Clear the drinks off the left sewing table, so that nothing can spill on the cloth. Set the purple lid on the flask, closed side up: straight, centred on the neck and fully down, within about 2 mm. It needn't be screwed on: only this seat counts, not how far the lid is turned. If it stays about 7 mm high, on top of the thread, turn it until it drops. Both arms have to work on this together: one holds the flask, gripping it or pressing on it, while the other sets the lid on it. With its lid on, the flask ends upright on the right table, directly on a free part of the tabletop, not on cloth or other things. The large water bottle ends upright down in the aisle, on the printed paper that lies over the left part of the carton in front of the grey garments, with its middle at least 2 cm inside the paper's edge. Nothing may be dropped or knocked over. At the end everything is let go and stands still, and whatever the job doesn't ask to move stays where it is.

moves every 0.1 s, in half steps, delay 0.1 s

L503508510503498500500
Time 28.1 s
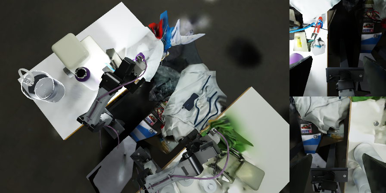C580 R562739232538587532567498426087 L480739317535588532568500427087

L506516521504496502500
L512532541507490502500
L514546557510486503500
L511544550508486504500
L506550551508484507500
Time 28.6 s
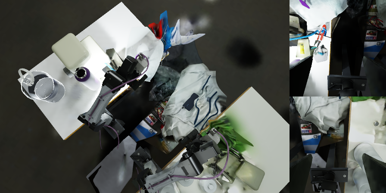C580 R562739232538587532567498426087 L483744324534586538570503429087

L508550560509482505500
L508556567510480507500
L503548550506482505500
L503548550508482507500
L505548559511480504500
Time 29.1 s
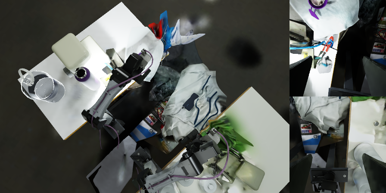C580 R562739232538587532567498426087 L487753335529583547576510436087

L510556568512478506500
L501550550505482506500
L501550550506482508500
L505548559511482504500
L507556568512478506500
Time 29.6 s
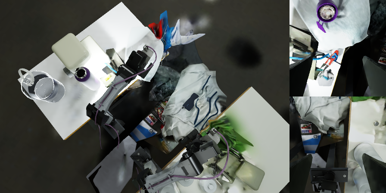C580 R562739232538587532567498426087 L490761347523579556582516445087

L499552548506482508500
L499550551508482507500
L502548559511480504500
L504554565512478506500
L498554550506482508500
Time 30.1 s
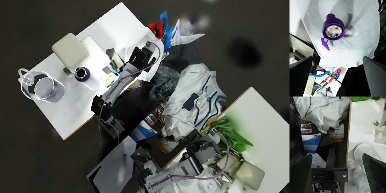C580 R562739232538587532567498426087 L494770360516574565587521454087

L495546542505484506500
L498536540508484504500
L496532538508486504500
L496530534505486504500
L496524528505488504500
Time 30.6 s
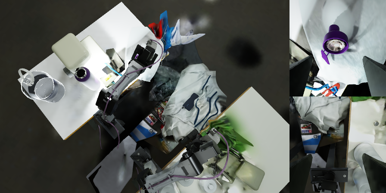C580 R562739232538587532567498426087 L496778368509572569589525462087

L497516525506490501500
L497508525506492501500
L498508524506492501500
L500508526506492501500
L501504527507492500500
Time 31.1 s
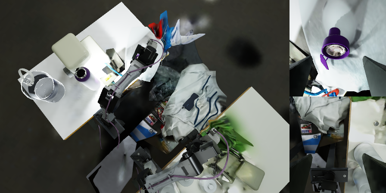C580 R562739232538587532567498426087 L496783371505572570590528465087

L501498524509492498500
L501492522508494497500
L499490518506494498500
L499492516506496498500
L499492516506496498500
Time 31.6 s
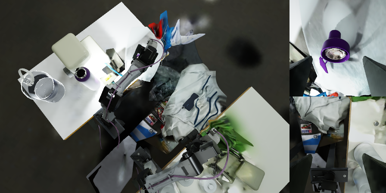C580 R562739232538587532567498426087 L496784372504571571590528467087

L498492514504496499500
L497494510
L499494508
L496496505
hold
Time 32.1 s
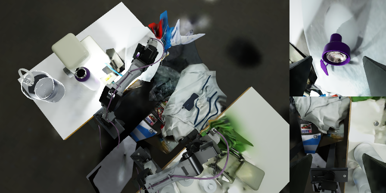C580 R562739232538587532567498426087 L496783374503569573591528469087

hold
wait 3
L500512507498508501500
L501522517500514503500
L499536518500520503500
L496548508496522505500
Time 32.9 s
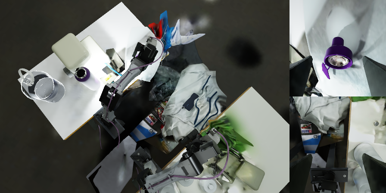C580 R562739232538587532567498426087 L496783378505567574591528469087

L491556492493520508500
L489560483490516507500
L489556479492512506500
L490550480494510505500
L491540482494508505500
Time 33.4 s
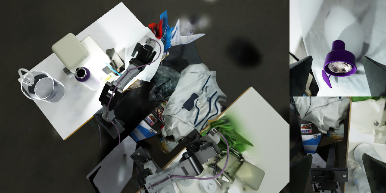C580 R562739232538587532567498426087 L494790378508567573589529464087

L492532483495508504500
L493530485497508502500
L489532483494506502500
L492528483494506502500
L493524485496506501500
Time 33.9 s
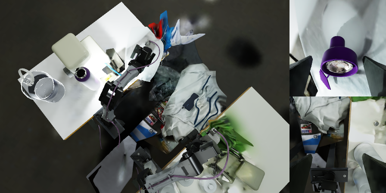C580 R562739232538587532567498426087 L492794377507568573588530463087

L493526485497506502500
L493524485497506502500
L496518485497508502500
L497514487497506502500
L497512487497506502500
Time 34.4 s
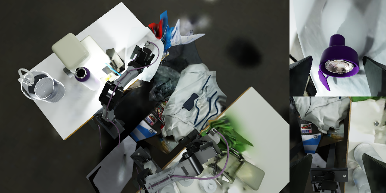C580 R562739232538587532567498426087 L492796376507568573588530463087

L497512487496506501500
L497512487496506501500
L498506491498506501500
L501500494
L502494499
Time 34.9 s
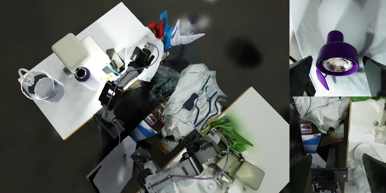C580 R562739232538587532567498426087 L491799375508570571587530461087

L502492499
L501490502
L501490502
L501490502
L500490500
L500492500
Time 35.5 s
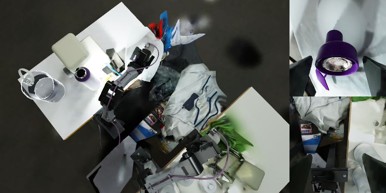C580 R562739232538587532567498426087 L491799375509570571587530460087

hold
hold
hold
hold
L500502500500500500460
L500502500500500500460
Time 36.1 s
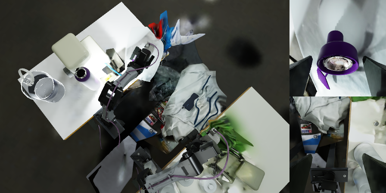C580 R562739232538587532567498426087 L491798375509569572587530460078

L500502500500500500460
L500502500500500500460
L500502500500500500460
L500502500500500500460
hold
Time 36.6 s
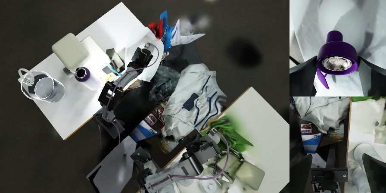C580 R562739232538587532567498426087 L491798375509569572587530460067

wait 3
R500502507502498503500 L500490497
R502502516506498505500 L500478493
R502506539513494513500 L502452483
R501508560519490518500 L507428477503500498490
R499508577527490525500 L521410471510504490490
R494504588532488526500 L533398467516508485490
R492496582531490521500 L534416466515508486490
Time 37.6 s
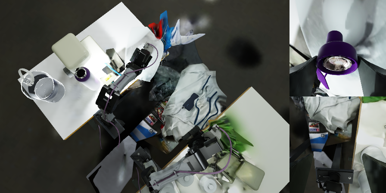C580 R563743239528588538569509428087 L490790370510569571586530459067

R487494585531490524500 L535444448513510485490
R484494591532488526500 L540468434512514483490
R485494585528490524500 L538476438511514484490
R479496587529490528500 L541468435514516479490
R475494592530488530500 L543464431517518477490
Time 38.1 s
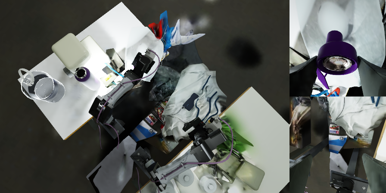C580 R561746254510584553570532436087 L497778360524557578585526455067

R476492584528490526500 L537470434513516480490
R470492586526490530500 L538470431511518479490
R466492590526490533500 L536472429513518475490
R468490583525490529500 L533476434511516479490
R463492584523490533500 L530474434510518477490
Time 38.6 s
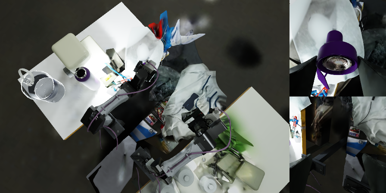C580 R557748268493578562567550445087 L502772348539544581583520449067

R457492586523490533500 L530474431512520476490
R460492579522490531500 L527478434509518478490
R451492578520490535500 L526476432509518478490
R447496579518490539500 L523474432509520475490
R449498575515488539500 L520476434507518477490
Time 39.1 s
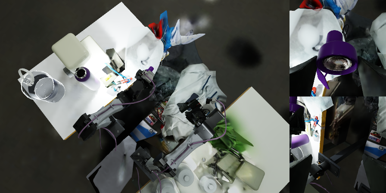C580 R550749284476567570559568456087 L506766334555526579579513440067

R442502572512488541500 L520476434507520477490
R441502574512488541500 L519476433506520475490
R440498569512490539500 L516480435506520478490
R432502565507490542500 L515482441504518479490
R430506559504490545500 L514484449502516483490
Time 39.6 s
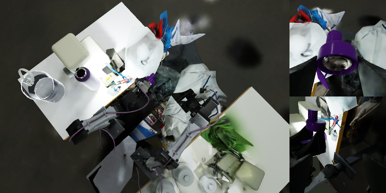C580 R541750297460556573549580465087 L507760323566511574574506433067

R431510555501490544500 L513488455502514486490
R448508537498492537500 L513492467500512490490
R456506529497492532500 L512496476498510491490
R462504526499494528500 L511500481498508494490
R462506526500492526500 L513498480498508494490
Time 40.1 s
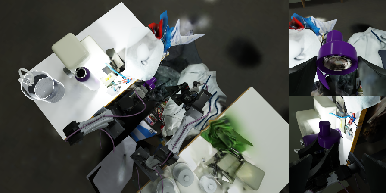C580 R532751306449546572536588470087 L507758317571503570570503429067

R461508522497492525500 L513498480499508496490
R467508520497494522500 L512498483499508496490
R474508515497494520500 L511500484498506497490
R474508512498494517500 L510502487496506498490
R475508514498494517500 L511502489496506498490
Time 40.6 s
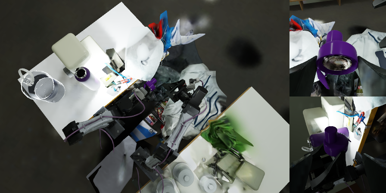C580 R528752310443541572529591471087 L507757315572501569569502428067

R475510514498494517500 L511504491
R477510513497494515500 L511504491
R480510507495494514500 L510504493
R485510504497496510500 L508504494
R490506503499496508500 L506502498
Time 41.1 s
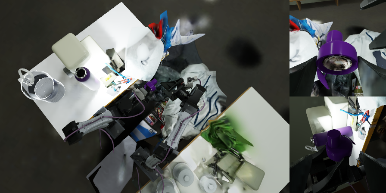C580 R525752312441538571525592471087 L508757314573501568568500427067

R490506503499496508500
R490502503500496507500
R488504501500496507500
R490506500499496506500
R493504500
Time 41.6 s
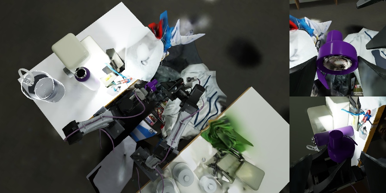C580 R524753312439537570523593471087 L509758314574502567567500426067

L500496500
L500496500
L500496500
L500496500
L500496500
L498496501
L498496501
L498496501
L498496501
L498496501
L498496501
L498496501
L500496500
L500496500
L498496501
L498496501
hold
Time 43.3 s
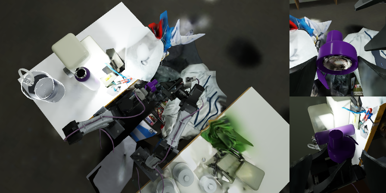C580 R524753313438536570522593471087 L509757314574502567567500426067

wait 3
R496500505
R490502510498498501500
R480508523
R472510532498496501500
R470508536497496502500
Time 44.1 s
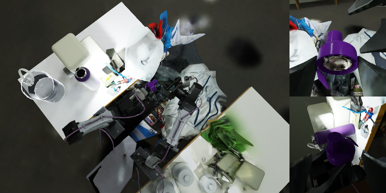C580 R521754315437536568522593471087 L509757314574502567567500426067

R473506534
R487502525
R490498520
R491498517499502498500
R492500516
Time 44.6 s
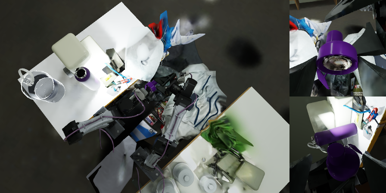C580 R515756320434536566521593471087 L509757314574502567567500426067

R491502515
R493502513
R493500513
R496502511
R495504509
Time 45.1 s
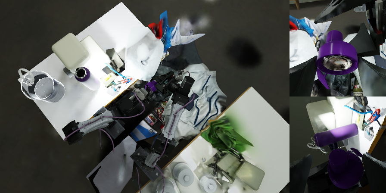C580 R512756322433536565521593471087 L509757314574502567567500426067

R496506511
R498506507
R501508504
R505508504
R505508504
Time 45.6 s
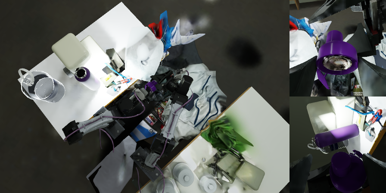C580 R511756323433536566521593471087 L509757314574502567567500426067

R505508504
R505508504
R504506502
R503506500
R502504499
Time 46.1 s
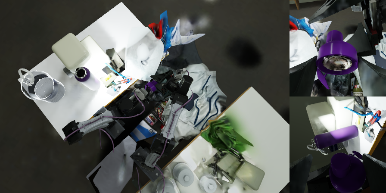C580 R511756323435536566522593470087 L509757314574502567567500426067

R502504499
R502504499
hold
hold
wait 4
R500500500500500500460
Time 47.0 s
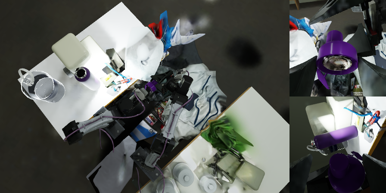C580 R511757323435537566522593470087 L509757314574502567567500426067

R500500500500500500460
R500500500500500500460
R500500500500500500460
R500500500500500500460
R500496500500500500472 L502504499
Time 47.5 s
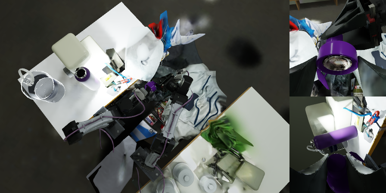C580 R511757323435537566522593469029 L509756314574501568568500426067

R500496500503500500472 L502504499
R500496500503500500472 L502504499
L502504499
R499496498 L502504499
R499496498 L502504499
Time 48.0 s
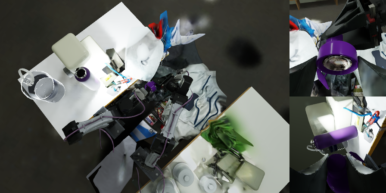C580 R511758323435537566521593470029 L509757314574501568568500426067

R499496498
R500494497
R499494498
R499494498
R499494498
R500494497
R499494498
R499494498
R499494498
R500494497
R499494498
R499494498
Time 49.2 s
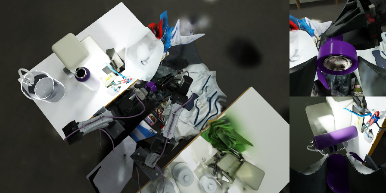C580 R512758323435536567521593470029 L509757314574502567567500426067

R499496498
R499496498
R500496500
R499496498
R500496500
R500496500
R500496500
R500496500
hold
R500496500
R498496501 L500502500500500500521
R498496501 L500502500500500500521
L500502500500498500519
R500496500 L496502505
